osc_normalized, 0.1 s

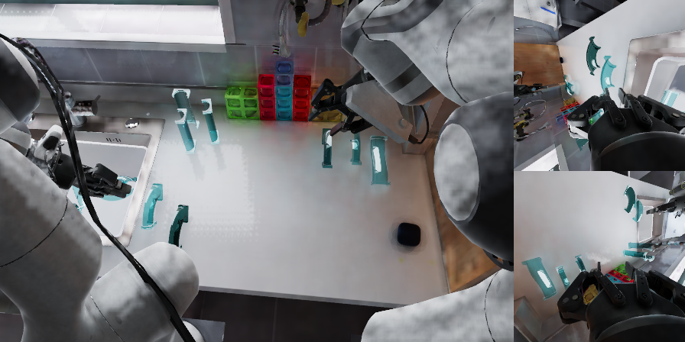R 470 -53 401, 0 57 -82, 18 81 56, 58. L 342 408 274, 5 -77 -64, -1 64 -77, 27. Camera -106 -12 1117, 53 11 -84, 10 -99 -6

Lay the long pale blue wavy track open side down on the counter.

[0.000, 0.000, 0.000, 0.000, 0.000, 0.000, -0.33, 0.041, 0.064, -0.045, 0.107, 0.017, 0.032, -0.31]
